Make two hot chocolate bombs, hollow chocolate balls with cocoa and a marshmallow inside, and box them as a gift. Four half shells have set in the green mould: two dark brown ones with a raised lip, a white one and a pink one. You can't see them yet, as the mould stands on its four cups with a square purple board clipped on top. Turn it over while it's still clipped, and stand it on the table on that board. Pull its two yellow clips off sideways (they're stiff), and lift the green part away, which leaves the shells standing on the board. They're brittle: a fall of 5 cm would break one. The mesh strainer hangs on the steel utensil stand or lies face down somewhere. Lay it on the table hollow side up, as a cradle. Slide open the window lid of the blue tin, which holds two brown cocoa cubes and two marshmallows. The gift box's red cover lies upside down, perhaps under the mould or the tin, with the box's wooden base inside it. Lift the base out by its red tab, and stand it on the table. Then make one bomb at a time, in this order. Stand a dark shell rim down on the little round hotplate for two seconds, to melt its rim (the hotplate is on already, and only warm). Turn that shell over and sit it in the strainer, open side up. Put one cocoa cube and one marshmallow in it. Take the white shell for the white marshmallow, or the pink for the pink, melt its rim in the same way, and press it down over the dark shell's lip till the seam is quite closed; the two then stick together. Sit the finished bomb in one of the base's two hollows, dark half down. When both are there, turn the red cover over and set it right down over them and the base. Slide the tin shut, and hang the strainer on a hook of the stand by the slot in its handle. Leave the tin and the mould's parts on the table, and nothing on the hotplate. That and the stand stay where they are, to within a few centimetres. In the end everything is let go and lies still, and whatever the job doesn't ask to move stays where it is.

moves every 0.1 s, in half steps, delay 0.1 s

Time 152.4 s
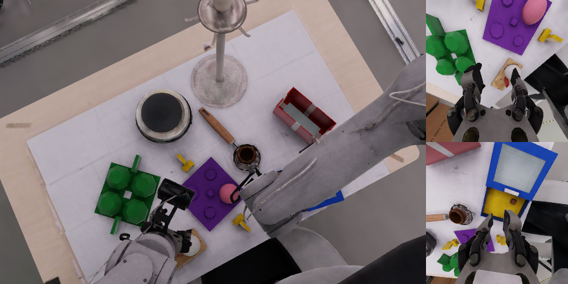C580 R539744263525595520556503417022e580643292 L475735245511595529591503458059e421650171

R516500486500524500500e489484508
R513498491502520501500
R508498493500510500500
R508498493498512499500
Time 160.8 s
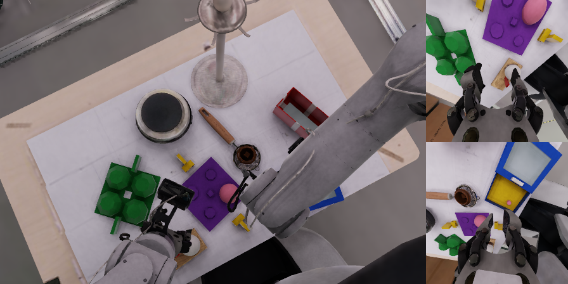C580 R534736261515597518570502428020e572629297 L475735245511595529591503458059e421650171

R517524475498502499500
R514520480
R510518485e488504497
R509514487e487500498
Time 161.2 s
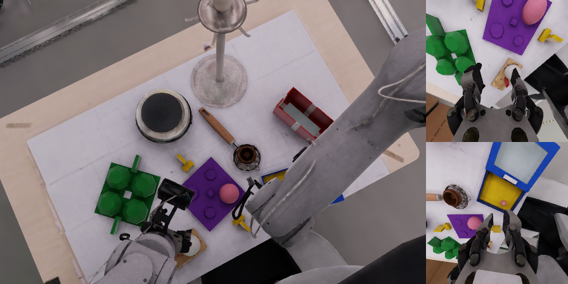C580 R536740257515597517568502427020e572632296 L475735245511595529591503458059e421650171

R507510490500500500500
R506510492
R505512489
R505512489499502502500
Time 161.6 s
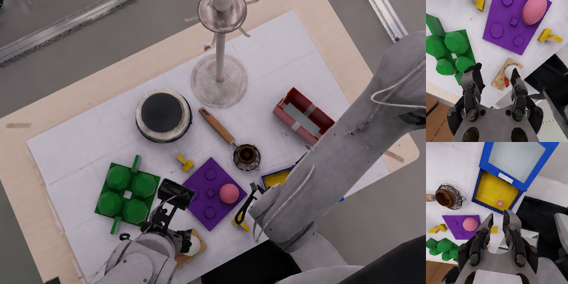C580 R537742255515597517568502427020e571633295 L475735245511595529591503458059e421650171

R504508493
R505504498
hold
hold
